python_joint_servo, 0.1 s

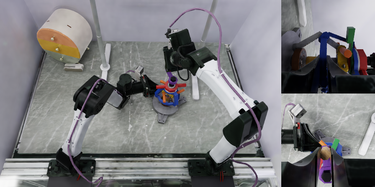R joints 30 95 98 -49 10 11, 380 -110 254, 66 19 -72, 26 -96 -1, 18. L joints -33 133 63 70 41 -89, 356 -95 99, 26 -96 -1, 1 0 100, 12. Camera -175 42 954, 51 -4 -86, -1 -100 4
right.servo_j([0.521, 1.663, 1.703, -0.863, 0.171, 0.197])
right.gripper.move(0.018)
left.servo_j([-0.579, 2.328, 1.092, 1.216, 0.721, -1.552])
left.gripper.move(0.012)

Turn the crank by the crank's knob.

right.servo_j([0.477, 1.630, 1.659, -0.845, 0.144, 0.148])
right.gripper.move(0.000)
left.servo_j([-0.579, 2.328, 1.092, 1.215, 0.719, -1.555])
left.gripper.move(0.000)
